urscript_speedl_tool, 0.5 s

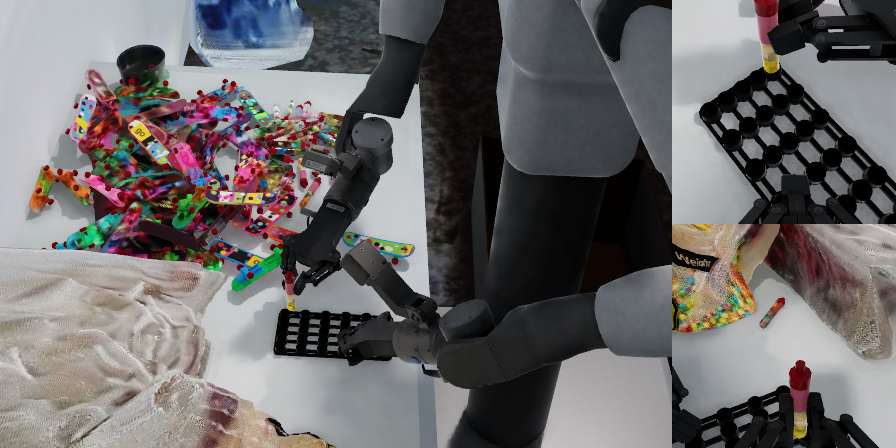R -61 940 900, -46 25 -85, -88 0 47, 9. L 9 986 846, -57 61 54, 69 0 73, 0. Camera 1010, 0 68 74, 100 0 0

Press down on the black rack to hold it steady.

speedl(in_tool([-0.002, -0.019, 0.094, 0.00, -0.21, 0.00]), a=5) # right
rq_move(255) # right
speedl(in_tool([0.000, 0.000, 0.003, 0.00, 0.00, 0.00]), a=5) # left
rq_move(255) # left
